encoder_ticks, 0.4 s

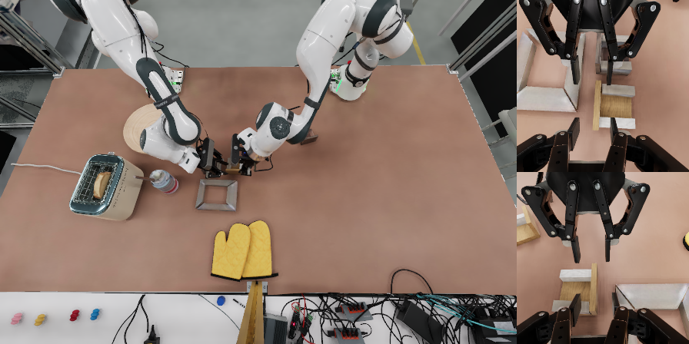R joints 33 25 -3 -121 76 144 -123, 494 -131 83, 1 65 -76, 100 -1 0, 44. L joints -57 41 11 -93 -42 145 73, 488 -58 90, -1 -42 -91, -100 0 1, 43. Camera 828 28 931, -35 -1 -94, 0 100 -1
2421,2331,2018,674,2910,3692,648,44,1397,2513,2173,988,1569,3702,2879,43

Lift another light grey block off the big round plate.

2422,2312,2014,657,2892,3688,662,44,1398,2514,2172,988,1570,3702,2880,44
